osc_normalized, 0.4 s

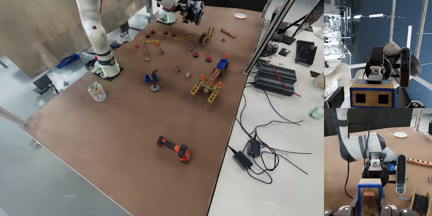R 331 114 304, 15 86 -49, 99 -16 3, 32. L 341 134 289, -12 -87 47, 7 47 88, 80. Camera 821 -1087 765, -29 48 -83, 87 49 -2

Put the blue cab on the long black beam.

[-0.004, -0.037, 0.016, 0.000, 0.000, 0.000, 1.00, 0.012, 0.075, -0.044, -0.003, 0.004, -0.005, -0.80]
